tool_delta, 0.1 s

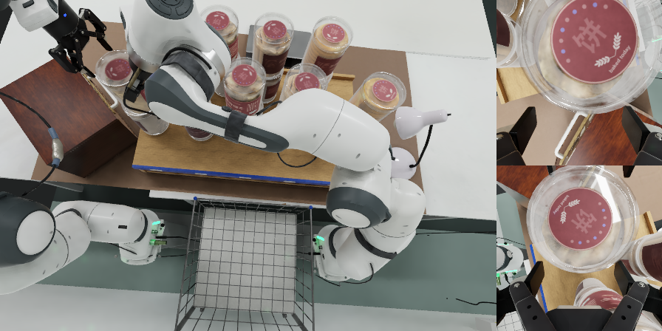R -265 569 385, -48 86 17, 34 0 94, 88. L -371 565 437, 20 98 -9, -35 -1 -94, 88. Camera 970, 4 96 27, 100 -4 0

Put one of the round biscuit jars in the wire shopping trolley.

R498503512499501501500 L511510512501499501500
